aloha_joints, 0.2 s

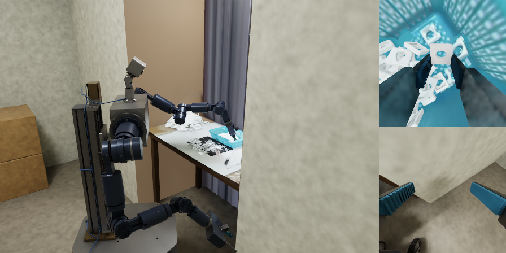R joints 95 -80 64 93 -14 -54 -144, 538 -429 -113, 71 -4 -70, -5 -100 0, 92. L joints -147 -84 123 -45 -22 73 -14, 768 443 28, 41 3 -91, -7 -100 -6, 29. Torso joints 454. Base. Camera 236 -1468 851, 9 93 -34, 100 -10 0
[-2.564, -1.462, 2.148, -0.781, -0.377, 1.267, -0.251, 0.31, 1.657, -1.395, 1.123, 1.629, -0.240, -0.948, -2.509, 1.00, 0.454, 0.000, 0.000, 0.000]

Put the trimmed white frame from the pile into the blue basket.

[-2.564, -1.462, 2.148, -0.781, -0.378, 1.267, -0.245, 0.49, 1.657, -1.395, 1.123, 1.629, -0.240, -0.948, -2.509, 1.00, 0.454, 0.000, 0.000, 0.001]
